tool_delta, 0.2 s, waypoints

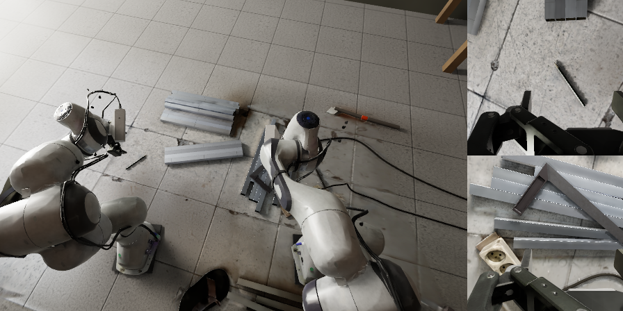R 207 936 495, -4 99 13, 13 -12 98, 88. L -484 975 594, 19 95 24, 12 22 -97, 88. Camera 1180, 0 88 48, 100 0 0

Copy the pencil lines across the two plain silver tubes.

R527493531500504528500 L488501530504509472500
